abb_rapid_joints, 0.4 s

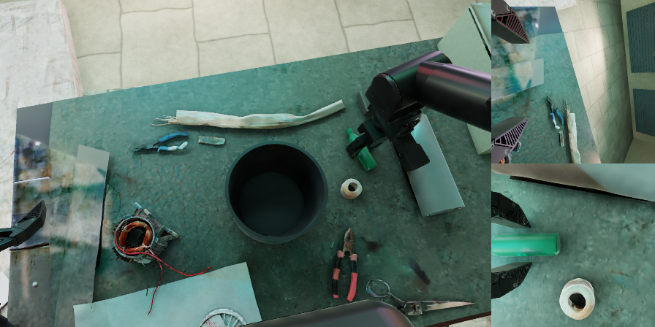R joints 89 -149 -47 -57 66 -51 -1, 468 -333 17, 0 0 -100, -32 95 0, 52. L joints 4 6 48 -130 -32 47 -91, 367 444 231, 75 -30 -59, -36 -93 1, 103. Camera 166 20 870, 33 -3 -94, -10 -100 0
T_ROB_R: MoveAbsJ [88.8,-148.9,-46.5,-56.6,66.1,-51.1,-1.3], vmax, fine, tool0;
T_ROB_R: g_MoveTo 51.9;
T_ROB_L: MoveAbsJ [4.0,6.4,47.9,-129.9,-31.7,46.9,-91.4], vmax, fine, tool0;
T_ROB_L: g_MoveTo 103.0;

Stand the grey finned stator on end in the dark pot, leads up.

T_ROB_R: MoveAbsJ [85.2,-146.7,-46.6,-60.5,65.0,-52.9,0.6], vmax, fine, tool0;
T_ROB_R: g_MoveTo 52.7;
T_ROB_L: MoveAbsJ [6.8,8.0,45.0,-130.3,-33.0,40.6,-90.6], vmax, fine, tool0;
T_ROB_L: g_MoveTo 63.5;
